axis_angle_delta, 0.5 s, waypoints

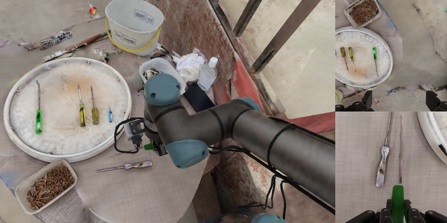R 329 -116 72, -1 -3 -100, 100 9 -1, 23. L 375 357 411, 47 0 -88, 0 100 0, 87. Camera 78 -2 759, 45 -23 -86, -25 -96 13

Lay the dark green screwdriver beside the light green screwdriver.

right position: 0.1 0.0 1.0; rotation: 0.02 -0.05 -1.00 2.1; gripper: 0.0
left gripper: 8.7
